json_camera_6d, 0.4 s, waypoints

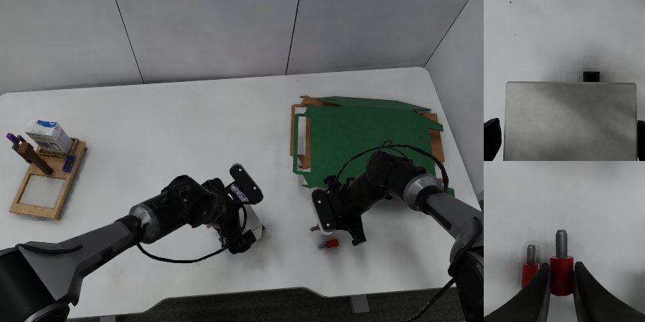R 179 133 805, -32 52 79, -30 -85 43, 16. L -14 118 785, 30 27 91, 51 77 -39, 98. Camera 845, 0 -45 -89
{"right": {"position": [0.179, 0.133, 0.805], "rotation": [-0.897, 0.100, -0.431, -0.303, -0.848, 0.434], "gripper": 0.016}, "left": {"position": [-0.014, 0.118, 0.785], "rotation": [0.808, -0.581, -0.099, 0.505, 0.769, -0.392], "gripper": 0.098}}

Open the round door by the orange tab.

{"right": {"position": [0.179, 0.133, 0.805], "rotation": [-0.896, 0.101, -0.432, -0.304, -0.849, 0.432], "gripper": 0.000}, "left": {"position": [-0.074, 0.112, 0.749], "rotation": [0.807, -0.582, -0.098, 0.510, 0.772, -0.381], "gripper": 0.043}}
